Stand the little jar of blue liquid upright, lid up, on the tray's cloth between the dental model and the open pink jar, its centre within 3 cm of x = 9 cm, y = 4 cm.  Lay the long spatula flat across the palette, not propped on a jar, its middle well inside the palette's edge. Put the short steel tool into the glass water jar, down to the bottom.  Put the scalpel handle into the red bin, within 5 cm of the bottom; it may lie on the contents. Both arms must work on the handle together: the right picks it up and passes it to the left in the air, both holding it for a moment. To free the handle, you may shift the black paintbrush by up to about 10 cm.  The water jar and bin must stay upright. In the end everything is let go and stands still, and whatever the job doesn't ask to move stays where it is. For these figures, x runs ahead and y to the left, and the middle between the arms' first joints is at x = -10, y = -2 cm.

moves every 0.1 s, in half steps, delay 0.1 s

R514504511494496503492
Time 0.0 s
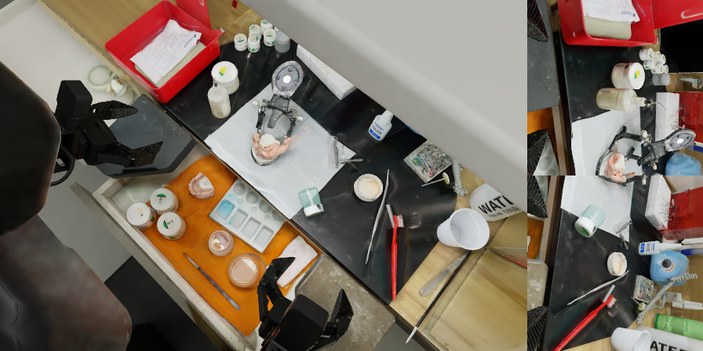C571 R534673270544557570584502446095e461603160 L450678341562560551565498424095e355603252

R528508520489494506492
R560502545482488507476e613580527
R577506559474484508479e658606556
R612496581470478504462
R621500592467476510471
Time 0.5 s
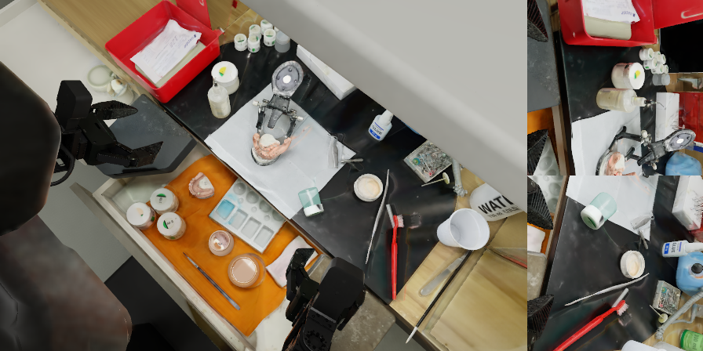C571 R542681275530575560588502453071e481617168 L450678341562560551565498424095e355603252

R619492591473480507465
R608490582474482505477
R578488560483488503480
R552490542489492503489
R522498520494494503494
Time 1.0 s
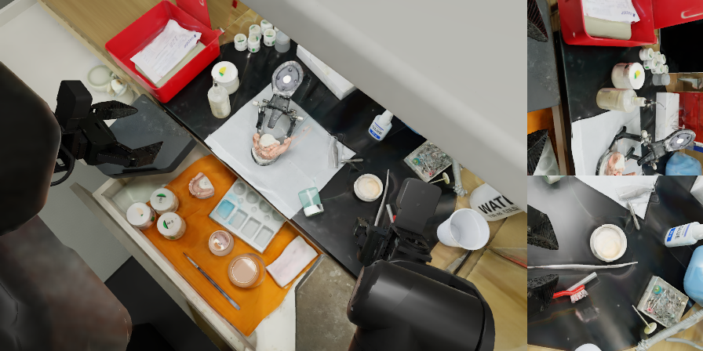C571 R562683291515588544594501467029e520627197 L450678341562560551565498424095e355603252

R523496503
R506500500
hold
hold
hold
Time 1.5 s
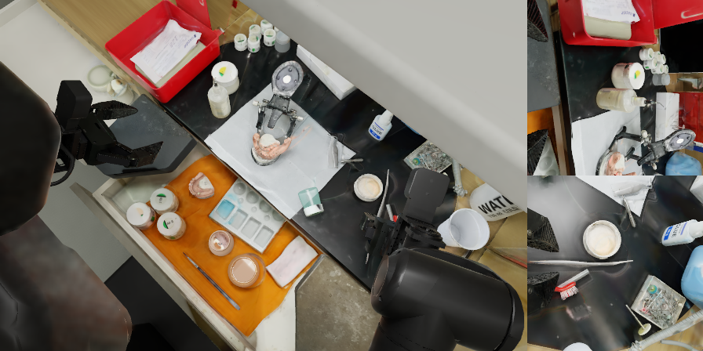C571 R565682292514589543595500468025e526624199 L450678341562560551565498424095e355603252

R503516506
R504532510
R503538509
R503536509499502501500
R503522506
R499512504e510492496
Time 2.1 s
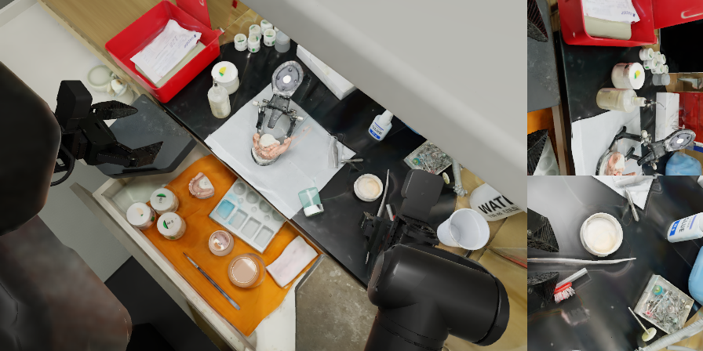C571 R566689294514589543595501467025e527624200 L450678341562560551565498424095e355603252

R500506503e513490490
R506506494
R503504497
hold
hold
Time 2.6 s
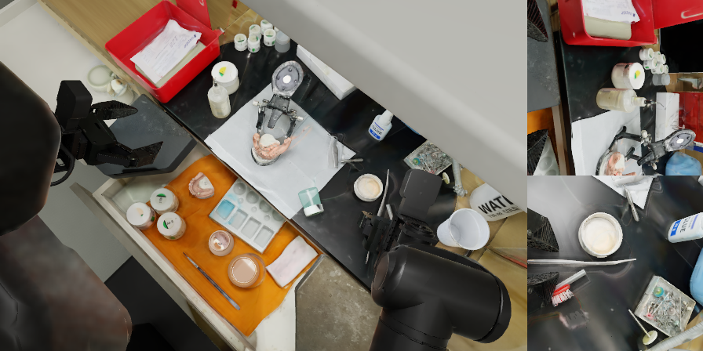C571 R566690295514589543595501467025e528623199 L450678341562560551565498424095e355603252

R500504497
R500504497
R500502497
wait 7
R499502499499500499490
R499500499499500499490
R497500500500500500478
R497502500501500501482
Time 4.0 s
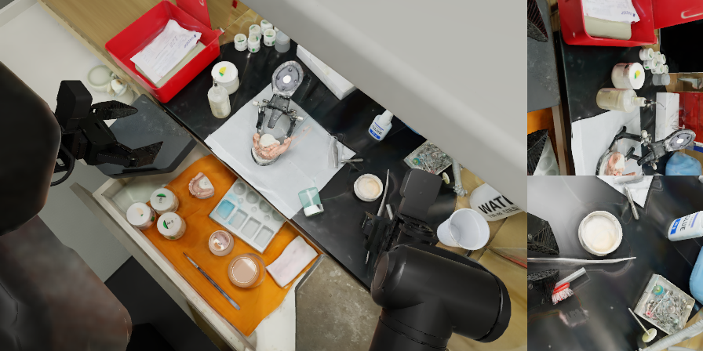C571 R566690295515589543594500467015e528623199 L450678341562560551565498424095e355603252

R497502500501500501489
R494502500
R494502500
R494502500
R494484500
R494466500
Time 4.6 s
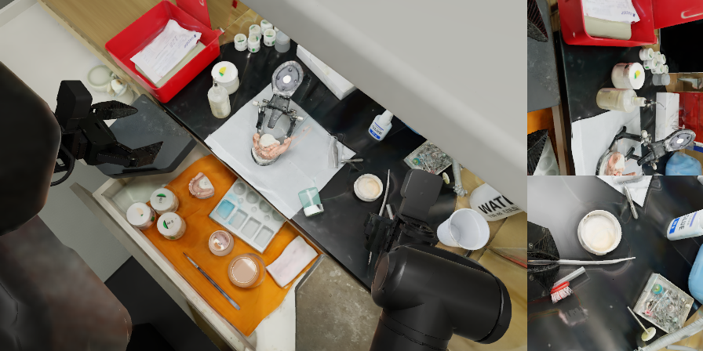C571 R566690294515589542594500467005e528623199 L450678341562560551565498424095e355603252

R493440501e511494503
R494418503e521486496
R500430497
R506446497
R503470500
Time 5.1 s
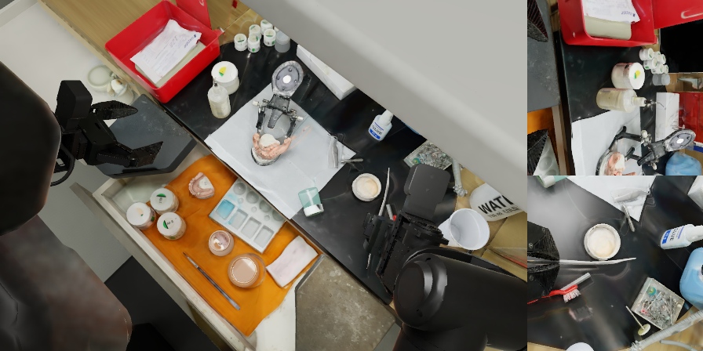C571 R562678292513590542595501467005e531621198 L450678341562560551565498424095e355603252

R510484504
R507490507
R503490509
R503490509
R503490509
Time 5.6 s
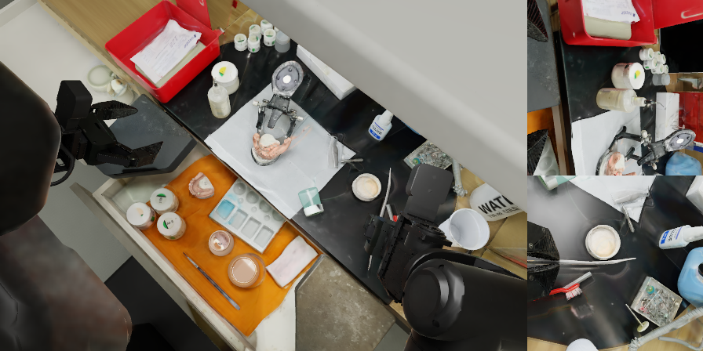C571 R563677291514590542595501467005e532620197 L450678341562560551565498424095e355603252

R503494506
R501496504
hold
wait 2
R486500500500492497496
R472500500500486497496
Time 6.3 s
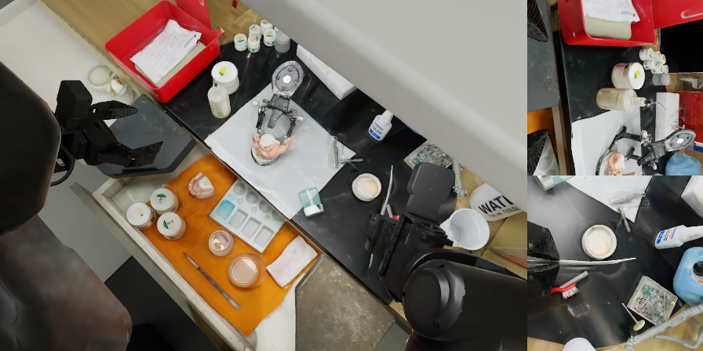C571 R563675292514589543595500468005e533619196 L450678341562560551565498424095e355603252

R448506495500474494496
R432508494500468492496e537446447
R410512485499458490496e544434445
R403514480497452489496
R391514483497448489496
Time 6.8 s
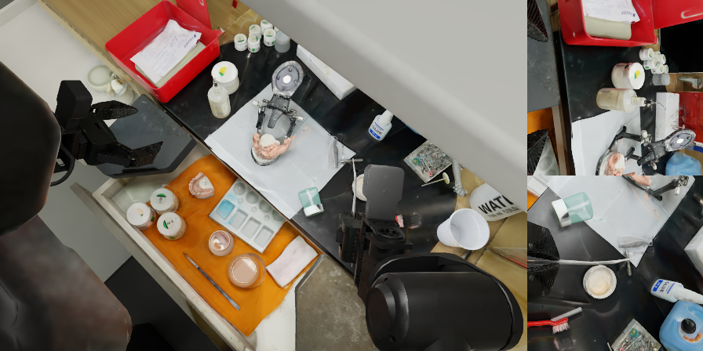C571 R547675293508587549600495494005e539610187 L450678341562560551565498424095e355603252

R388512486500448489496
R388508489502448490496
R387508487500448489496
R388508492500448489496
R387510493502448490496
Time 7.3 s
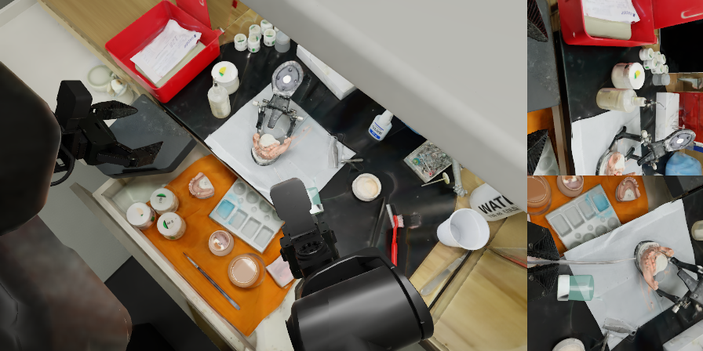C571 R520677291494587550591484538005e544603186 L450678341562560551565498424095e355603252

R400540500503450492496
R408570506503454492496
R439606509499468493496
R460620516497478497496
R483630520497486497496
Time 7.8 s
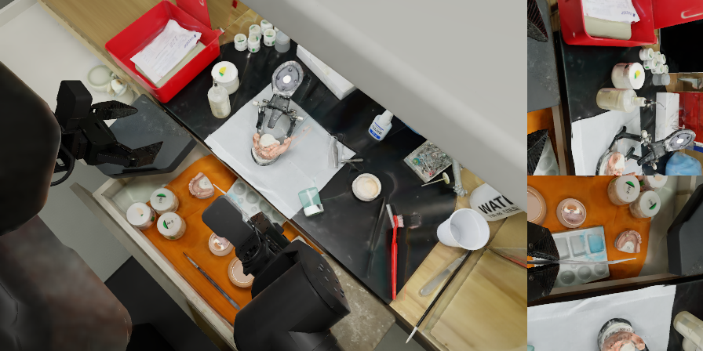C571 R500693293483586548570476568005e545606195 L450678341562560551565498424095e355603252

R486628520499488499496
R494612517499494499496
R503596517e466540528
R503570514e470532518
R500556506
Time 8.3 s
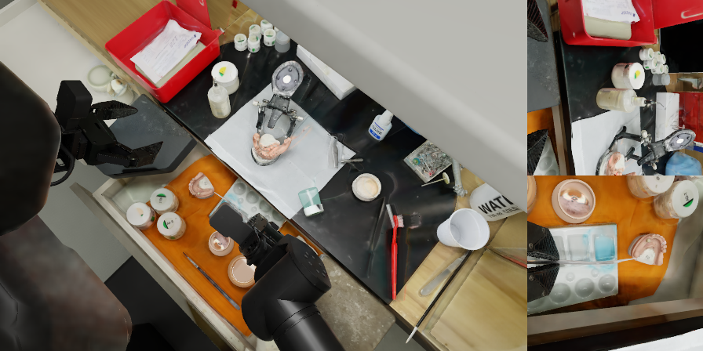C571 R499719298481587546565475572005e540616204 L450678341562560551565498424095e355603252

R501540504
R503534503
R500520500500498500516
R496508499500498500516
R497502497500500500514
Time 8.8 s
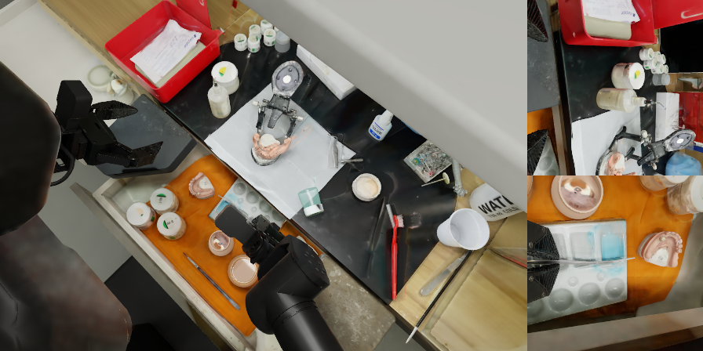C571 R499727300481587546565476572010e536619206 L450678341562560551565498424095e355603252

R497502497500500500506
hold
hold
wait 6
R501482496
R500466492
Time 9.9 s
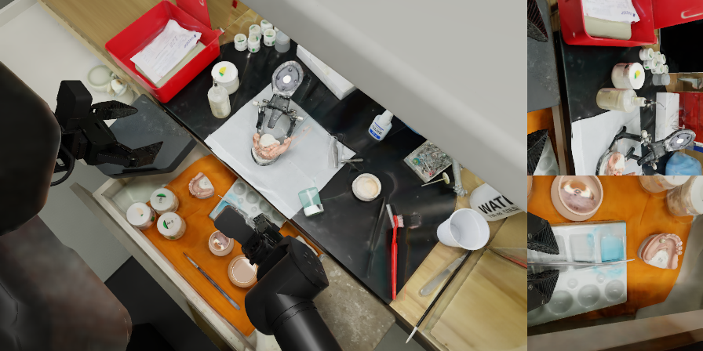C571 R499727299480587546565476572020e537618205 L450678341562560551565498424095e355603252

R507438482504502504500
R514418475507504510500
R532404461518514521500
R540396455529520530500
R553402437528522531509
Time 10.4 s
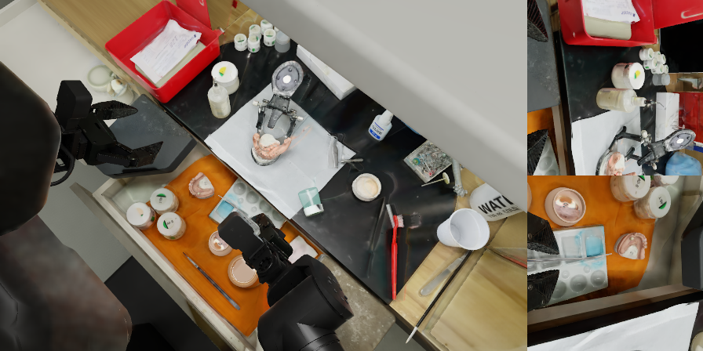C571 R499707295472577557571477566020e542608193 L450678341562560551565498424095e355603252

R553404434526522533509
R561416451528522534515
R574434464528522531511
R592462494528522531517
R602482518528520531513e473554510
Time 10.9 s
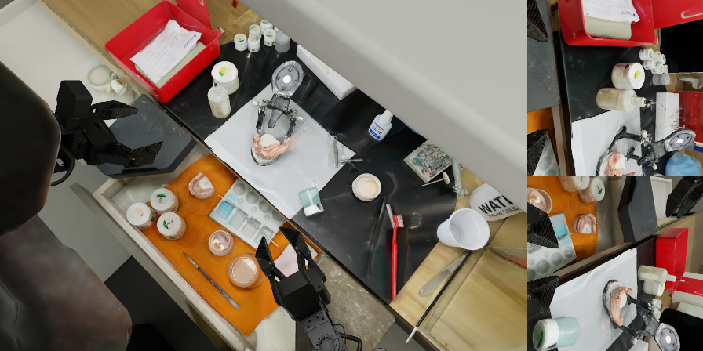C571 R513683286465547581588487545036e545593176 L450678341562560551565498424095e355603252

R594496534525518529518e466574522
R579500535522516526513
R553504526514512517512
R541502522510508510507
R520496512507502504500
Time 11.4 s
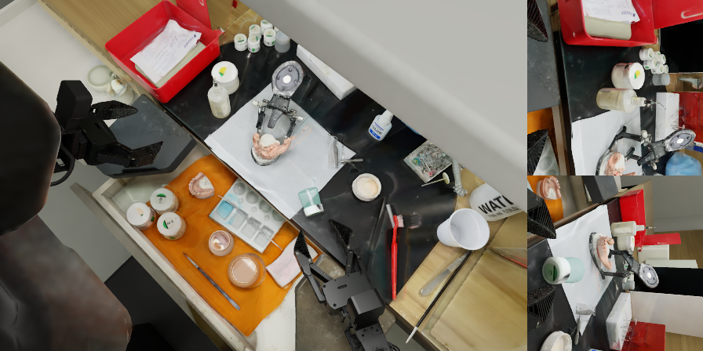C571 R532682292468524592595500532057e539606181 L450678341562560551565498424095e355603252

R510498507
R503498503
R503498503
R503496503
R503496503
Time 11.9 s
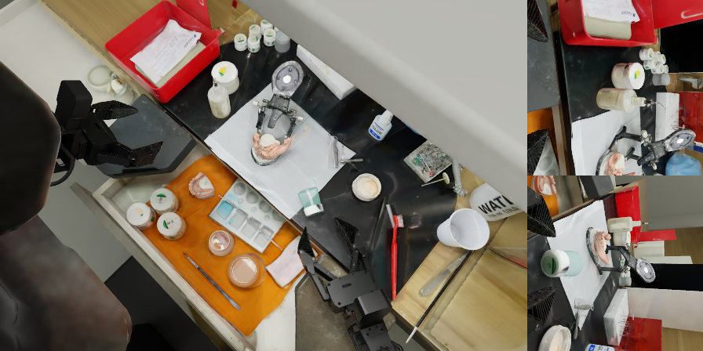C571 R534682293469521593595501532060e538608182 L450678341562560551565498424095e355603252

hold
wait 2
R494506514500502500500
R491512528500504500500
R485516539
R485518542
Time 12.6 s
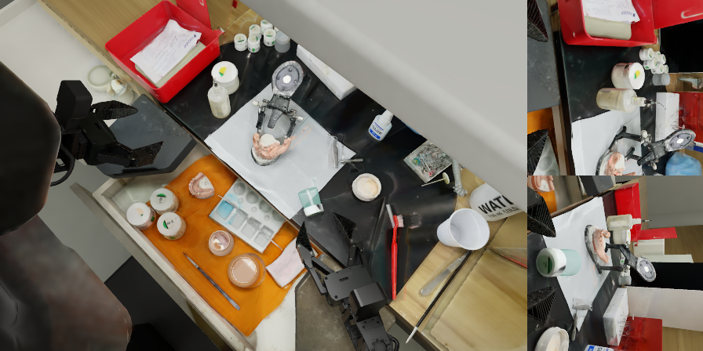C571 R532683296470521593595500531060e537610184 L450678341562560551565498424095e355603252

R488516539
R491514534
R496508518500502500470
R497504506500502500470
R499504499500502500477
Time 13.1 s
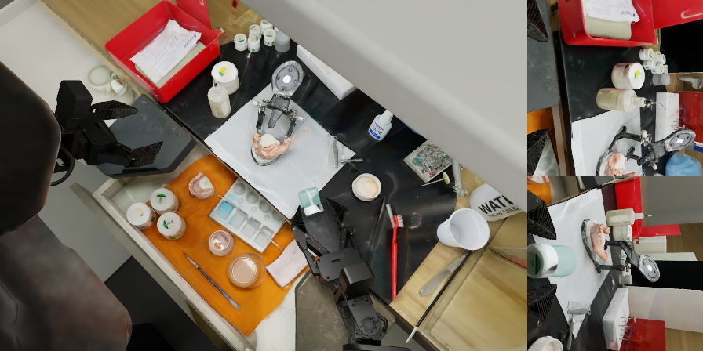C571 R531686304471521593595500530046e535614189 L450678341562560551565498424095e355603252

R499502499499500501491
R497502500499500501493
R496502499500500500493
R497502497500500500492
R499490496
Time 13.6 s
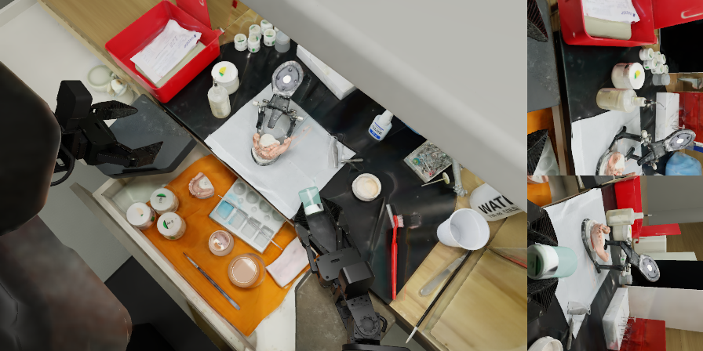C571 R530686304471521593596500529039e536614188 L450678341562560551565498424095e355603252

R497476497
R497458494
R494448491
R497456491
R499468493
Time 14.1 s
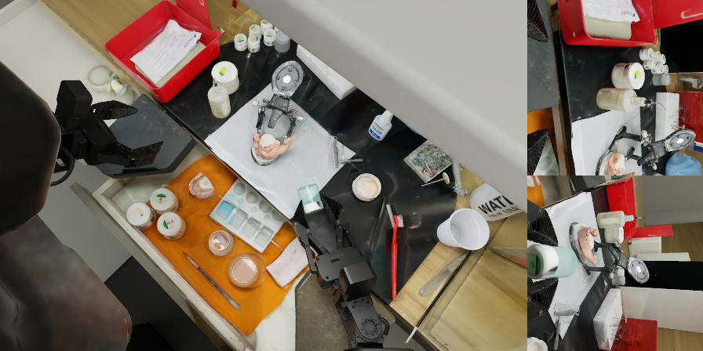C571 R529678303471521593596501529039e538608184 L450678341562560551565498424095e355603252

R500484497
R501492499
hold
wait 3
R497500497493504501490
R492500497487508501490
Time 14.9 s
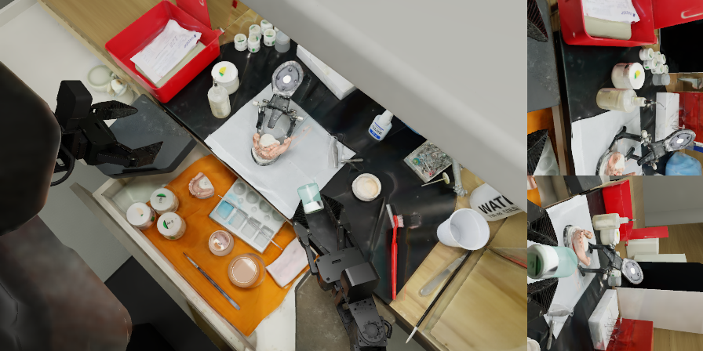C571 R529675302472522593596501529039e540604182 L450678341562560551565498424095e355603252

R480498491477512503490
R475500488470516504490
R466494485463518505490
R462494484456522507490
R459488487456522507490
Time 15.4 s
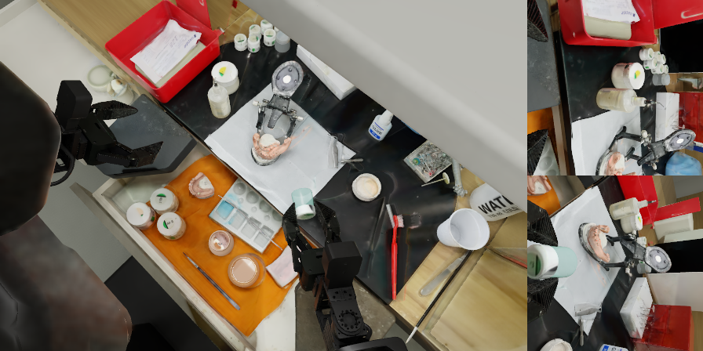C571 R525678300486547587599510511038e544595177 L450678341562560551565498424095e355603252

R459486490459522507490
R465484495460522505490
R462484498459522504490
R462482504460524505490
R460482508462524507490
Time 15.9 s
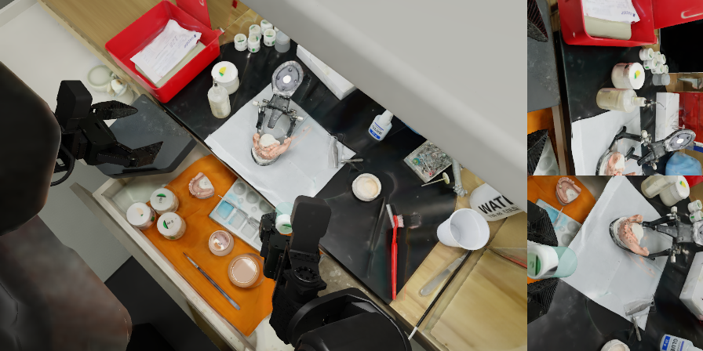C571 R516679293500580560597514482038e547595182 L450678341562560551565498424095e355603252

R465484509460524505490
R463488508460524505490e479578593
R460496511463526508490e471570590
R452506508464530512490
R445518506469536514490
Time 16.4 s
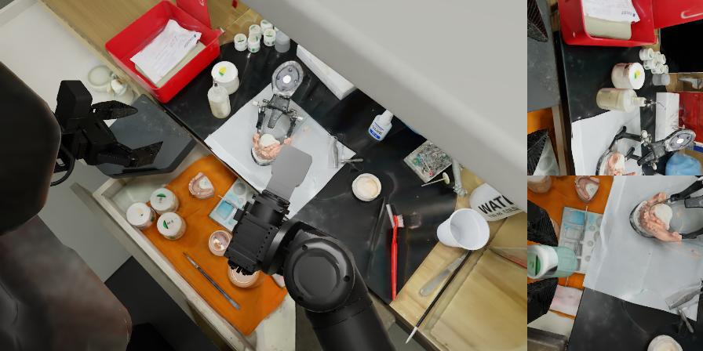C571 R508678290506597525589506454038e544610202 L450678341562560551565498424095e355603252

R438526508470540515490
R435536508476544515490e513492574
R449540514484544510490
R438548513490546513490
R429556510491550517490
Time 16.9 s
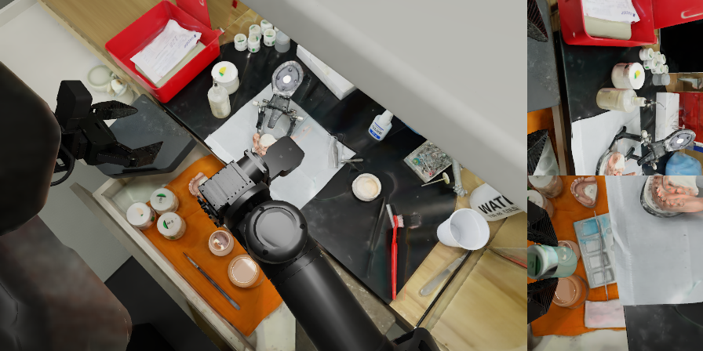C571 R494686292498600503562504422038e541616217 L450678341562560551565498424095e355603252

R424558508491550517490e452538516
R424558510493550515490e452534519
R426556510493548515490
R426556510493550515490
R426564510493550515490
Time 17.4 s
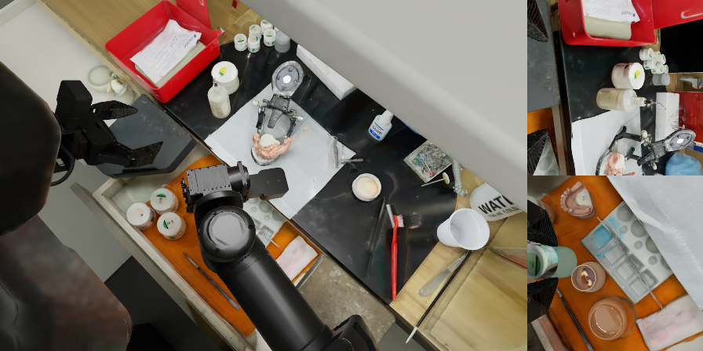C571 R477701295485599500520503402038e527625221 L450678341562560551565498424095e355603252

R426572513493548515490e426534510
R449586508496530510490e446522514
R472592505499510504490
R490578501
R496558501
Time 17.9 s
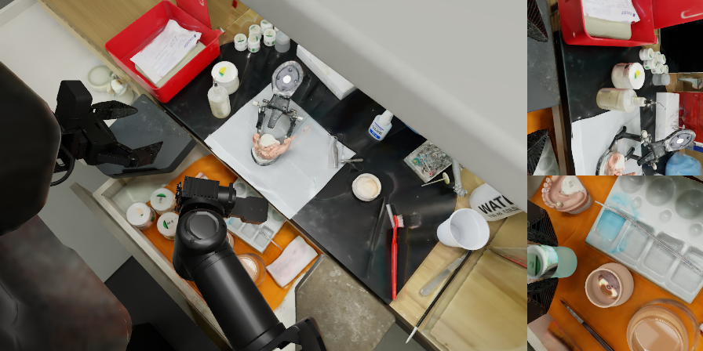C571 R466721297477597502493500400038e514632223 L450678341562560551565498424095e355603252

R497540506
R500532503
R499518504500502500517
R500506503500502500517
R497500503500500500514
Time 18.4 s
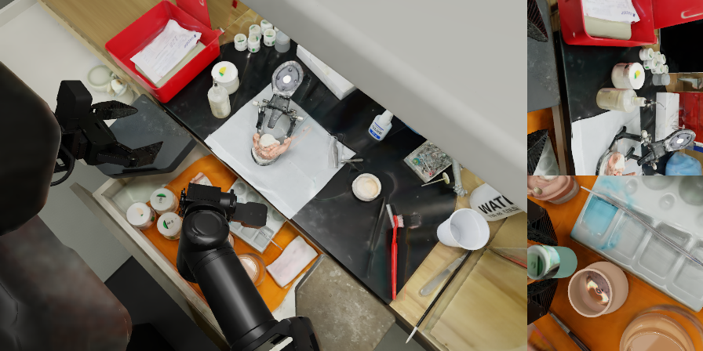C571 R466729297477597501493500400044e511632224 L450678341562560551565498424095e355603252

R499498504501500499506
R499500504
R500500503
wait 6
R500482500
R500464500
